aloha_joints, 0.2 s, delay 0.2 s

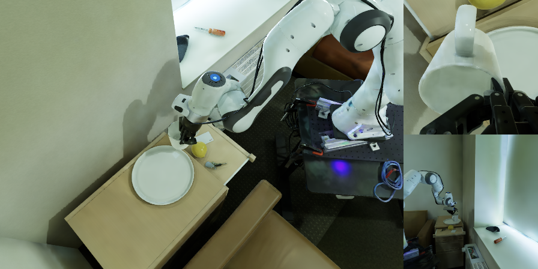R joints -2 39 16 -105 -9 163 -9, 711 184 339, 31 18 -93, -42 91 3, 7. Camera 602 620 1266, 3 -45 -89, -100 -8 0
[-0.032, 0.674, 0.278, -1.827, -0.161, 2.841, -0.151, 0.08]

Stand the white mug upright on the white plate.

[0.048, 0.769, 0.286, -1.637, -0.205, 2.725, -0.189, 0.00]
